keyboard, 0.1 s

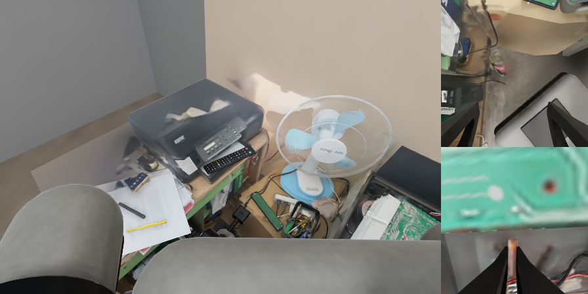R 611 725 77, -6 97 23, 74 -12 66, 7. L 56 762 286, 31 87 39, 76 1 -65, 66. Base. Camera 769, 1 73 68, 100 -2 0

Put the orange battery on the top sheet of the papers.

R> r8 s1 x5
